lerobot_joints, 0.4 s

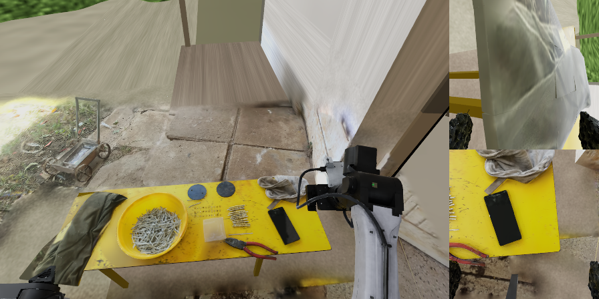R joints -14 77 99 -85 -5 -13, 272 -278 307, 47 -2 -88, -1 -100 2, 94. L joints 92 121 56 4 62 -18, 143 618 11, 88 24 -41, 44 -12 89, 78. Camera -78 -4 871, 70 2 -71, 1 -100 -2
{"right_j1.pos": -14.0, "right_j2.pos": 76.7, "right_j3.pos": 99.2, "right_j4.pos": -84.8, "right_j5.pos": -5.4, "right_j6.pos": -12.8, "right_grip.pos": 100, "left_j1.pos": 91.6, "left_j2.pos": 121.3, "left_j3.pos": 56.0, "left_j4.pos": 3.9, "left_j5.pos": 61.6, "left_j6.pos": -17.9, "left_grip.pos": 83}

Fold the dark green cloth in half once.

{"right_j1.pos": -14.0, "right_j2.pos": 76.7, "right_j3.pos": 99.2, "right_j4.pos": -84.8, "right_j5.pos": -5.4, "right_j6.pos": -12.8, "right_grip.pos": 100, "left_j1.pos": 90.6, "left_j2.pos": 117.2, "left_j3.pos": 54.1, "left_j4.pos": 2.4, "left_j5.pos": 62.3, "left_j6.pos": -22.0, "left_grip.pos": 68}
